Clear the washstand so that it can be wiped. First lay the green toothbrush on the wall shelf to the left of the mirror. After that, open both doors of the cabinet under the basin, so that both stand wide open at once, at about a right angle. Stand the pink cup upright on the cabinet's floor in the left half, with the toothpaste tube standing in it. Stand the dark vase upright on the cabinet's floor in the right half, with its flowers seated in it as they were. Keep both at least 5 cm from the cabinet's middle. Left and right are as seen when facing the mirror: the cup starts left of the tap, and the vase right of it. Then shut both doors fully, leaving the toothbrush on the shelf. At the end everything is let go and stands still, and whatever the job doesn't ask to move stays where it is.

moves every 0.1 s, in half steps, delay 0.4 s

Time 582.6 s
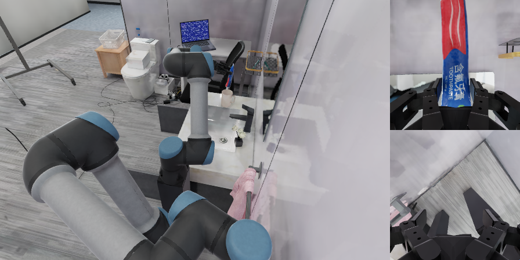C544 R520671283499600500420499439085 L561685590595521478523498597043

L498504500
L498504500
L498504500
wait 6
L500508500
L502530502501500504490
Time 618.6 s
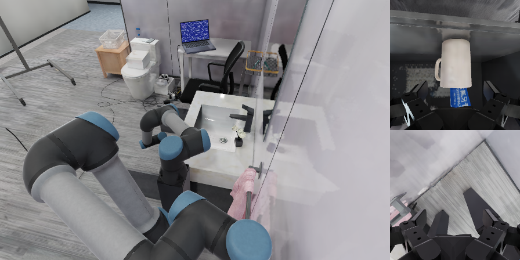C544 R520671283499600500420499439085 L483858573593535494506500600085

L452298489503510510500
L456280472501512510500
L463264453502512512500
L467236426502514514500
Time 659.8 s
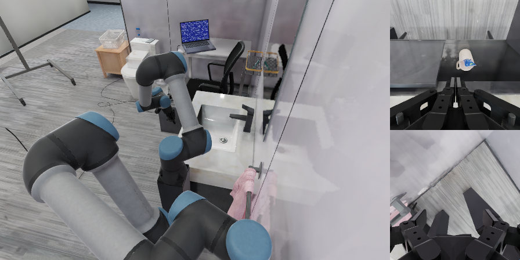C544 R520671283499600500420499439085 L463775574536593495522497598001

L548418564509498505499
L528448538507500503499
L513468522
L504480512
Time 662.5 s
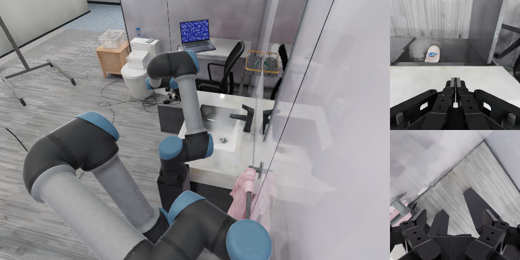C544 R520671283499600500420499439085 L475756603530595507512489599001

L484674682495428479499
L489678661495430479499
L494676638495432477499
L498668611495438479499
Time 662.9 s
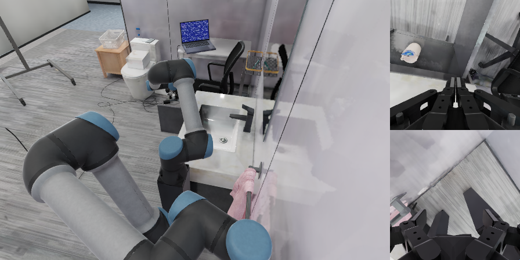C544 R520671283499600500420499439085 L472770627532594514486490599001

L502650587495446479499
L505628562495456482499
L506598540496468486499
L505566521497480490499
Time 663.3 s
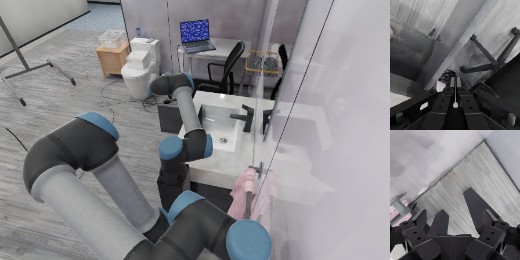C544 R520671283499600500420499439085 L470792648536590523455495589001

L505544509499488494499
L505528503499494496499
L504518499
L504514497
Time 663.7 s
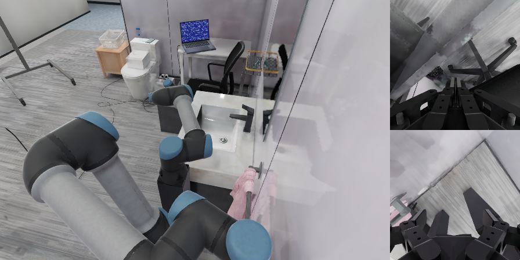C544 R520671283499600500420499439085 L470803654537589527442499582001

L503512495
L501512496
L501512496
L501512496
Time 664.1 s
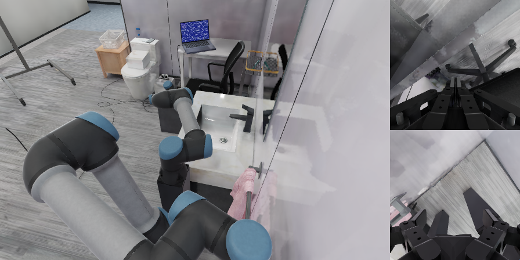C544 R520671283499600500420499439085 L470805655537588528440500580001

L501512496
L501512496
L501510496
L501508496
L502504498
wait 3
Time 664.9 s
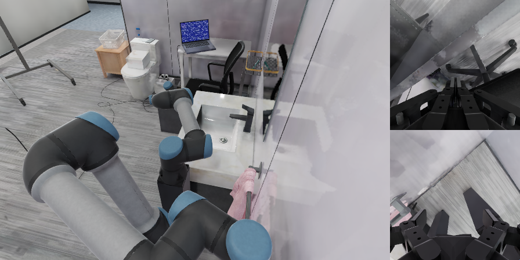C544 R520671283499600500420499439085 L471806655538588528440500580001

L496500488
L491500477500504500499
L487500466
L482496462502506500499
L486494460502510498499
L490492457504512497499
L491492455503514495499
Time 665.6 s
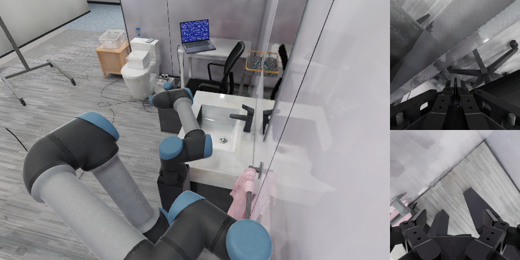C544 R520671283499600500420499439085 L471807653538588528441500580001

L494492456504514497499
L500492456503516495499
L504492455503518495499
L508492454503520495499
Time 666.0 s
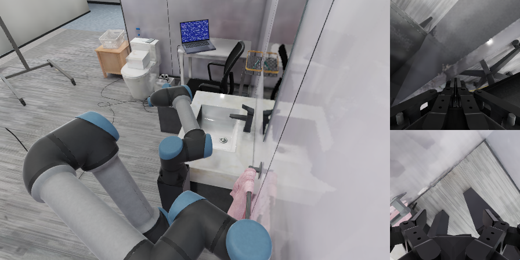C544 R520671283499600500420499439085 L469807648540588527444500583001

L510492454503522495499
L511492454503522493499
L513492454503524493499
L513494452503524493499
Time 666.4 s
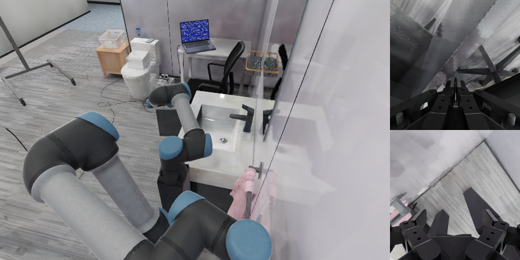C544 R520671283499600500420499439085 L470807642543587525450500586001

L513494454503524493499
L513494454503526493499
L515494453503528493499
L515494453503528492499
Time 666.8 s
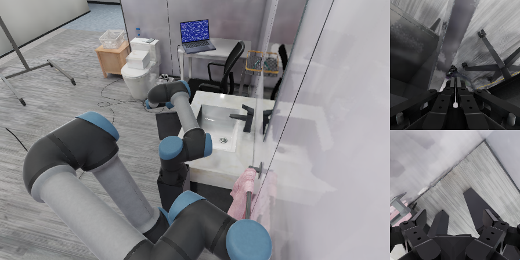C544 R520671283499600500420499439085 L471807637548585522458500591001

L513494454501528492499
L513494454501530492499
L513494452501530492499
L515494451503532490499
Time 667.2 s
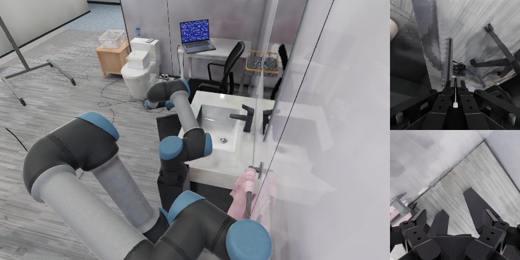C544 R520671283499600500420499439085 L473807631552584517469500595001

L513494454503532492499
L516494455501530492499
L516494455501530492499
L515492453501530492499
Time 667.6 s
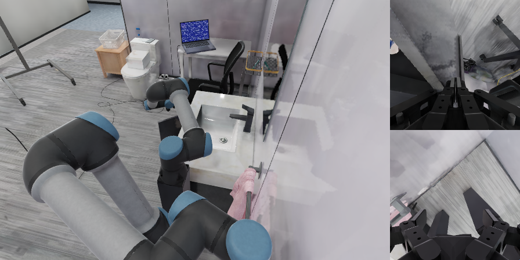C544 R520671283499600500420499439085 L475807626557582511481500598001

L516492455501528492499
L516492455501528492499
L518492455499526492499
L518494455499526492499
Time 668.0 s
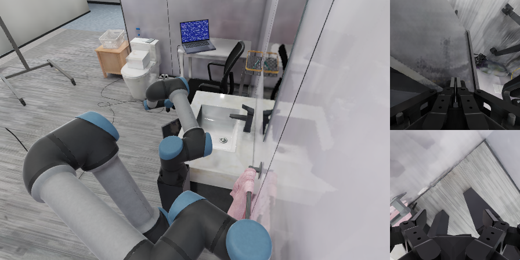C544 R520671283499600500420499439085 L477807621561579504493500600001

L518494455499524494499
L520494455499522494499
L522494454499522494499
L522492454499520494499
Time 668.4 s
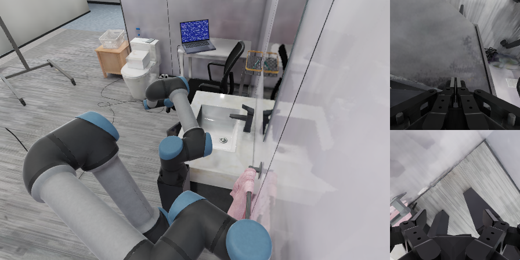C544 R520671283499600500420499439085 L480807615564577496506500600001

L522492456499518494499
L517492467499514496499
L516494469500510498499
L516494471500508498499
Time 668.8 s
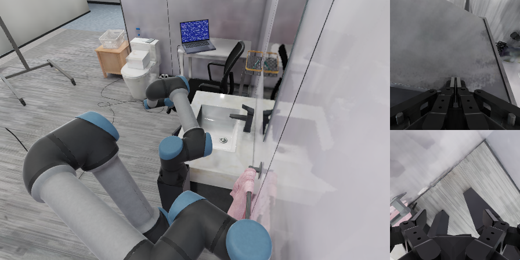C544 R520671283499600500420499439085 L482807610565575491514500599001

L516494471500506498499
L516494471500506498499
L514494474
L513494476
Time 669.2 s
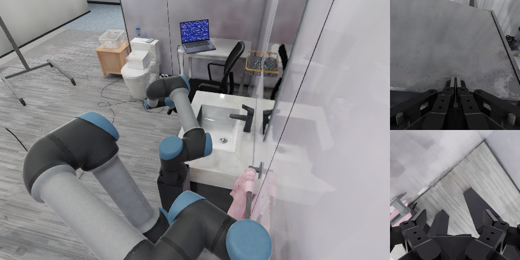C544 R520671283499600500420499439085 L484807605566574487519500598001

L511494480
L510494482500504500499
L510494482
L510494484
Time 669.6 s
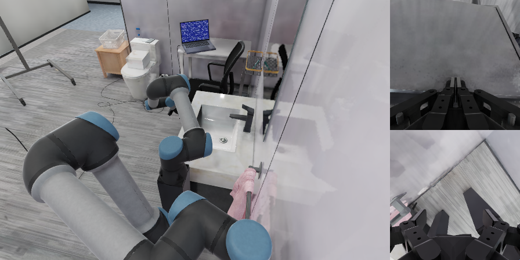C544 R520671283499600500420499439085 L486807602566574485521500598001

L508494485
L508494487
L506494489
L506494489
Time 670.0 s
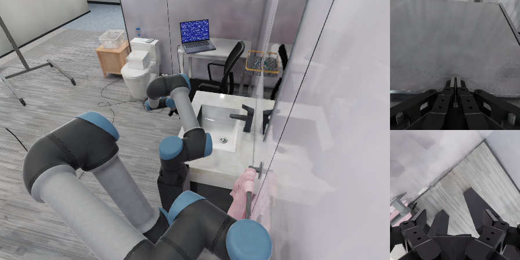C544 R520671283499600500420499439085 L487807600566573484522501597001

L504494489
L505494491
L505492491
L505492493
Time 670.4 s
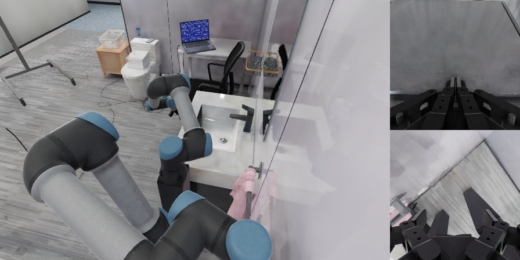C544 R520671283499600500420499439085 L488807599566573484523501597001

L505492493
L505494493
L505494493
L505494491
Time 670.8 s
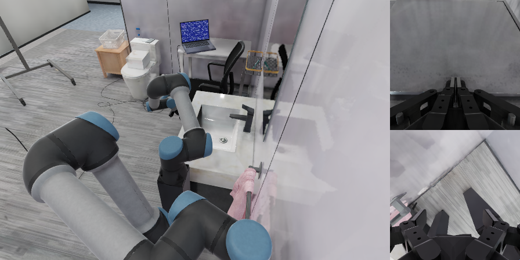C544 R520671283499600500420499439085 L488807598566573484523501597001

L505494491
L505494491
L503494493
L503494495
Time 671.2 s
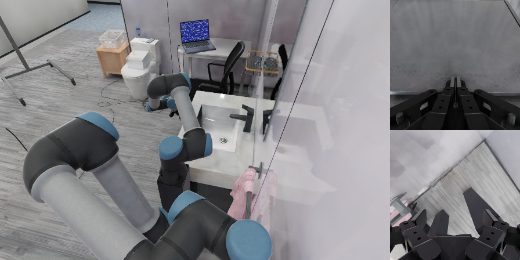C544 R520671283499600500420499439085 L489807597566573484523501597001

L501494496
L504494497
L502494498
L504494497
